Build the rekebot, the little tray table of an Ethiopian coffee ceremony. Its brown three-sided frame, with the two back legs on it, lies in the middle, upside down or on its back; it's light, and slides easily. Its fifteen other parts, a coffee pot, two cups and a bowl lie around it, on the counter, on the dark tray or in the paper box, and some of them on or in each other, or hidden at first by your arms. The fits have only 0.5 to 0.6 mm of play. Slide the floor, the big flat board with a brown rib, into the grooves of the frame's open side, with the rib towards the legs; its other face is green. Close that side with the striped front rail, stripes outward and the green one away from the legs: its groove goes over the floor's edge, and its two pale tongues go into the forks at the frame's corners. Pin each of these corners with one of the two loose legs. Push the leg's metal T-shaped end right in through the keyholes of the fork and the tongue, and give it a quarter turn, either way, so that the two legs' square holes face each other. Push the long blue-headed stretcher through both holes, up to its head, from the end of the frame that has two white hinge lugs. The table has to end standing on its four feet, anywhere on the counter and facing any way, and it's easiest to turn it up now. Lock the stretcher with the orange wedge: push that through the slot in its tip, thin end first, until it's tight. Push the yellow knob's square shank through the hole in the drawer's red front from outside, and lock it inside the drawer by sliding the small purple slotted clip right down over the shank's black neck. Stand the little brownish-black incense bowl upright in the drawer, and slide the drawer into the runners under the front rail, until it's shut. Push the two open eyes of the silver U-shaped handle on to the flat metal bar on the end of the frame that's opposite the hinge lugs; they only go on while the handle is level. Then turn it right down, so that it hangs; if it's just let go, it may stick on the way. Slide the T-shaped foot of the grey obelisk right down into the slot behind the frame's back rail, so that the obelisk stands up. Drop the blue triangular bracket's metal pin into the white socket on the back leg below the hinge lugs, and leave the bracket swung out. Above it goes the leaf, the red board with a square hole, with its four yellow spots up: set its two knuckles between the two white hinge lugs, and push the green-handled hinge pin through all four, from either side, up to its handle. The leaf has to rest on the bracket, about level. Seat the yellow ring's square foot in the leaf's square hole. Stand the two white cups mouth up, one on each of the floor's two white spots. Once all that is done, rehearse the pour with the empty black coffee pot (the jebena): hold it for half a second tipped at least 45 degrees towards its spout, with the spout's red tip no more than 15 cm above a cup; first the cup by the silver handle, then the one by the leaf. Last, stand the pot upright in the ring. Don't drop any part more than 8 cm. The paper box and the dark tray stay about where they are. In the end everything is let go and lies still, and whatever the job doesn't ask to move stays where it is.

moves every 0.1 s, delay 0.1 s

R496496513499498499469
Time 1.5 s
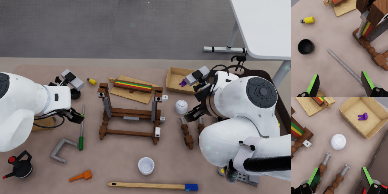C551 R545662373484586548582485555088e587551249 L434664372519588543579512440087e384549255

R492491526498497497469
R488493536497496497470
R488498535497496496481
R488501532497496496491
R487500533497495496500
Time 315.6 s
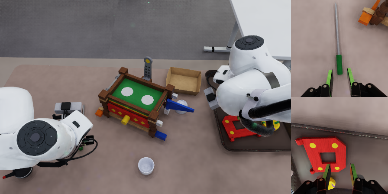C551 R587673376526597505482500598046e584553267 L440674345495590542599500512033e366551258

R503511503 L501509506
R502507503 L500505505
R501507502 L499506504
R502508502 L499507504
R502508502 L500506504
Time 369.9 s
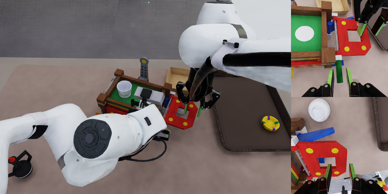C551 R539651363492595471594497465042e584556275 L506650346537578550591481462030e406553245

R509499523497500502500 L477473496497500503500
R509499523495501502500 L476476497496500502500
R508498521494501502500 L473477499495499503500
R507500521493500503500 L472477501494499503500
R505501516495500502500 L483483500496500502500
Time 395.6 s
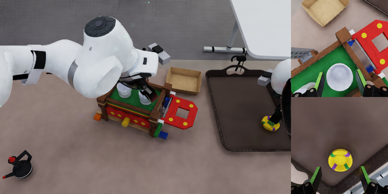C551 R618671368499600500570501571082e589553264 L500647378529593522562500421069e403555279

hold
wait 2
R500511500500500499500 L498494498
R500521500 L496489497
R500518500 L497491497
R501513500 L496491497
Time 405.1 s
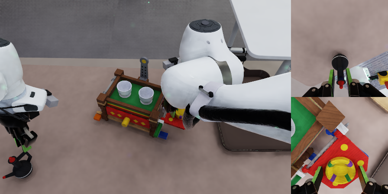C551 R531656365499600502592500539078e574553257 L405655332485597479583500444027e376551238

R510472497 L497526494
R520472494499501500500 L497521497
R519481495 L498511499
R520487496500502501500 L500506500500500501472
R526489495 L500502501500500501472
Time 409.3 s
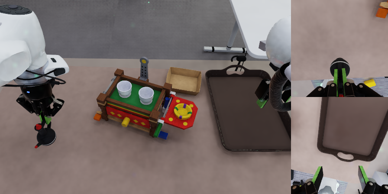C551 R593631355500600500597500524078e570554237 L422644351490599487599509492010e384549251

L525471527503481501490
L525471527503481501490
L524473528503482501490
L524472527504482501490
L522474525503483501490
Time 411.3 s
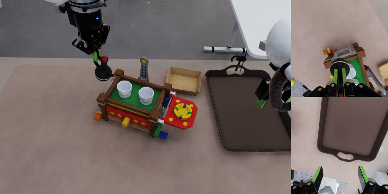C551 R593631355500600500597500524078e570554237 L459618392499600499560501580010e400558290

L506497505501496500490
L504496504501496500490
L503495504501496501490
L504496505501497501490
L505496503500498501490
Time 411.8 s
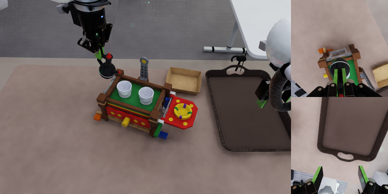C551 R593631355500600500597500524078e570554237 L461619395500600500554500584010e401560292

L502495500
L499494499
L499494499
L499494498
L499494498
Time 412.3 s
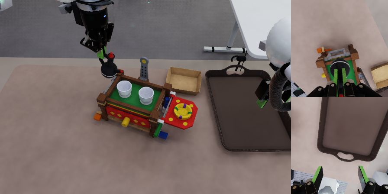C551 R593631355500600500597500524078e570554237 L462619396500600500553500585010e402561294

L499496498
hold
hold
hold
L502498499504499507490
L504496497508499514490
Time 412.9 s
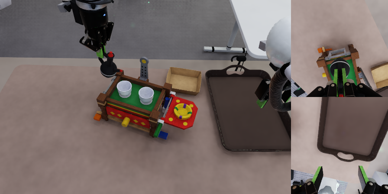C551 R593631355500600500597500524078e570554237 L462618396497600501553500585010e403561294

L510495494510500518490
L508495496510500517490
L506497499510499517490
L507498497510499517490
L509499495509500516490
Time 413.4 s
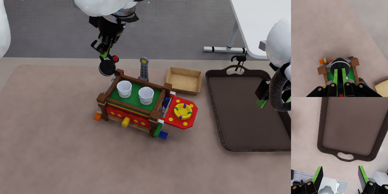C551 R593631355500600500597500524078e570554237 L465616393468593519552501585010e410562291

L508499497508500513490
L505500499506500510490
L504500499505500509490
L505500497505500508490
L506500497505500508490
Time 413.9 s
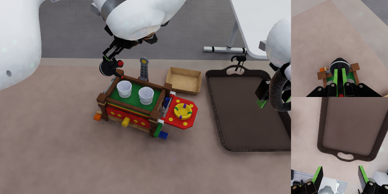C551 R593631355500600500597500524078e570554237 L469616391449580531552500585010e417565291

L505500497504500509490
L503500499502500505490
L502500501
L498499502
hold
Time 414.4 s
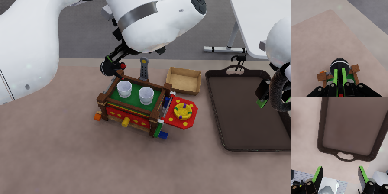C551 R593631355500600500597500524078e570554237 L470616390442574535552500586010e420567290

L501502499
hold
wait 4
L496499503496500493490
L493499505492500486490
L491497507490500482490
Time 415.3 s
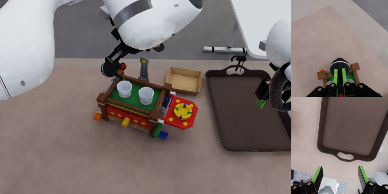C551 R593631355500600500597500524078e570554237 L470616391447579532552501585010e418566291

L495500503490500483490
L506504498490500484490
L510503498490500484490
L521501495494501490490
L530500490
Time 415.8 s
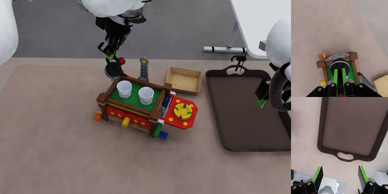C551 R593631355500600500597500524078e570554237 L471616392474595515552500586010e412564292

L527501490
L519499493504499508490
L513496496507499512490
L520498492507500512490
L516499494506500511490
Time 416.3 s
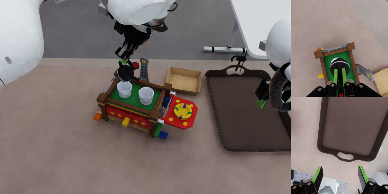C551 R593631355500600500597500524078e570554237 L483616386465591521552500585010e419568294

L506498500505499510490
L508498498506499509490
L508499496505500507490
L504499498504500507490
L503499500504499507490
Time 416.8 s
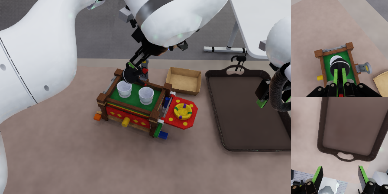C551 R593631355500600500597500524078e570554237 L488616384452583529552500585010e429574293

L507500498504499508490
L507500497504500508490
L504498498504500507490
L501498500502500503490
hold
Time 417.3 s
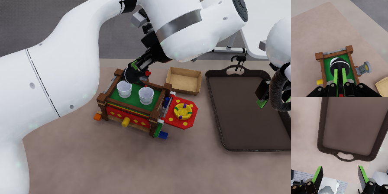C551 R593631355500600500597500524078e570554237 L490616382443574534552501585010e435579292

L499499502
hold
hold
hold
hold
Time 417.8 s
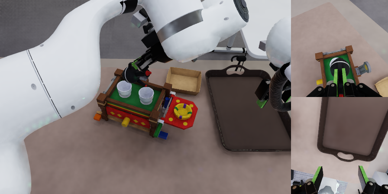C551 R593631355500600500597500524078e570554237 L490616383443574534552501586010e436580292

hold
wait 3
L507489491
L514478483499500498490
L517479472497500495490
L514489469496500493490
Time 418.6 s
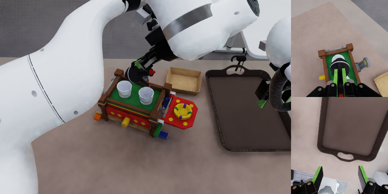C551 R593631355500600500597500524078e570554237 L494610377444576534552500585010e437581291

L511497469495499492490
L507498480498500495490
L508502480497500494490
L511507473495500491490
L513506466493499488490
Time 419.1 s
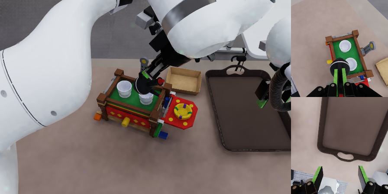C551 R593631355500600500597500524078e570554237 L500609364454584528552501585010e434575287

L513507469492500486490
L517514473490500484490
L519517482490499482490
L518515488490499482490
L518516498490500483490
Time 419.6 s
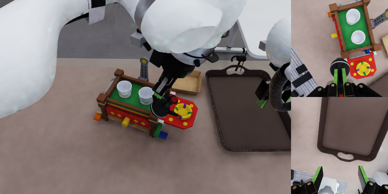C551 R593631355500600500597500524078e570554237 L509614350482598510552501586010e422565285

L518517505490500483490
L519516517491500483490
L518513524491500484490
L512509518494500490490
L511508517495500493490
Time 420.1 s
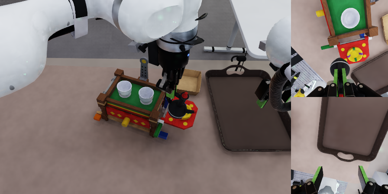C551 R593631355500600500597500524078e570554237 L517621357507600495552501585010e418565289

L510505515497500493490
L508506520496500493490
L505507517496500495490
L506503508498500496490
L504503504e503503501
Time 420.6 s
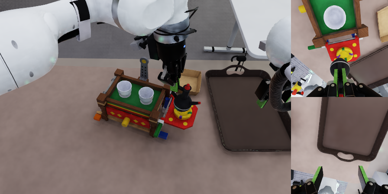C551 R593631355500600500597500524078e570554237 L521625366517598488552501585010e420570296

L502505503499500498490
L502507504
L503506505
L502504505499500498490
L502504504
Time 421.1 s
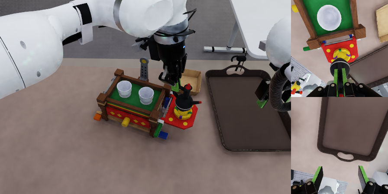C551 R593631355500600500597500524078e570554237 L522628368519597487553501585010e421572298

L501505504
L502504501
L502500500
hold
hold
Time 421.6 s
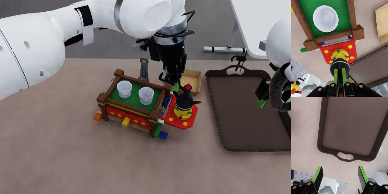C551 R593631355500600500597500524078e570554237 L523629370521597487553501585010e421573299

hold
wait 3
L500505499
L500510500500499499490
L501509500
L500506500
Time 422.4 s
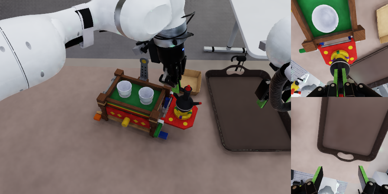C551 R593631355500600500597500524078e570554237 L523632370521597486552501585010e421573299

L500504499
L500507500
L500507500
L500506501
L499506500
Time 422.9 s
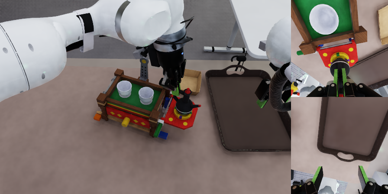C551 R593631355500600500597500524078e570554237 L523635370521597486552501585010e421572298

L499504500
hold
hold
hold
hold
L500500500500500500516
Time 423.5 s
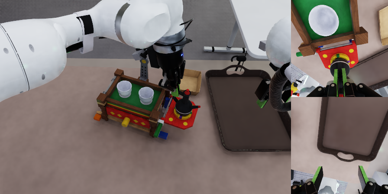C551 R593631355500600500597500524078e570554237 L523636370522597487552500585010e420572298

L500500500500500500516
L500500500500500500516
L500500500500500500508
hold
hold
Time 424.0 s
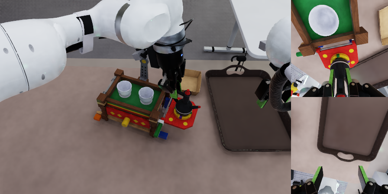C551 R593631355500600500597500524078e570554237 L523636370522597487552500585026e420572298

L499494501
L497489502
L495483502
L495481502
L490469500500500500540
L483459498500500500540
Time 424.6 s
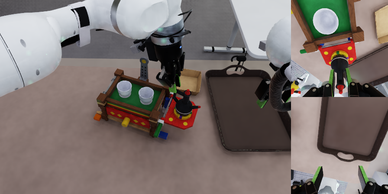C551 R593631355500600500597500524078e570554237 L521628371522597487552500585027e419571298

L474451494500500500540
L471453490500500501540
L468459488499500501540
L466463488499500500531
L478481494500500500522
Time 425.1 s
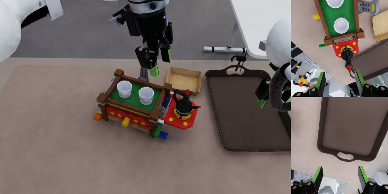C551 R593631355500600500597500524078e570554237 L507604367522597487552500585069e413564293

L493497498500500500513
L505506499
L503502502
L499497500
hold
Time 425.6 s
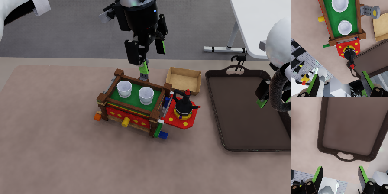C551 R593631355500600500597500524078e570554237 L504602366522597487552499585087e410562290

hold
hold
hold
hold
hold
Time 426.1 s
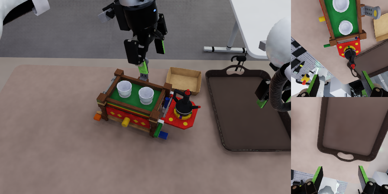C551 R593631355500600500597500524078e570554237 L504601366522597487552500585087e410562290

hold
hold
hold
hold
hold
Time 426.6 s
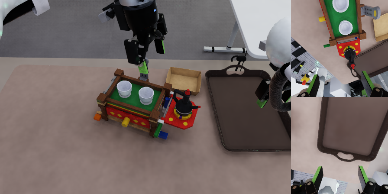C551 R593631355500600500597500524078e570554237 L504601366522597487552500585087e410562290

hold
hold
hold
hold
hold
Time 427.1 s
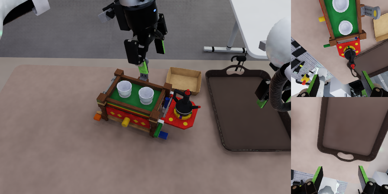C551 R593631355500600500597500524078e570554237 L504601366522597487552500585087e410562290

done
